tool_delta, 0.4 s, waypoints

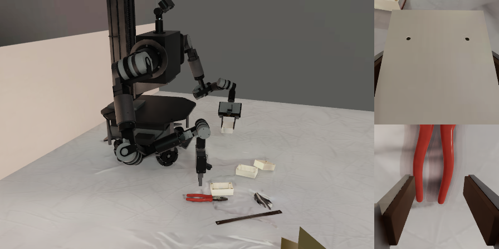R 63 843 1508, 0 100 0, 1 0 -100, 36. L 255 769 2068, -16 71 -69, -97 -1 22, 67. Base. Camera 947, 0 34 94, 100 0 0

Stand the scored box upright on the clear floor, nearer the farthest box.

R500500500 L500500500500500500484 B517510503
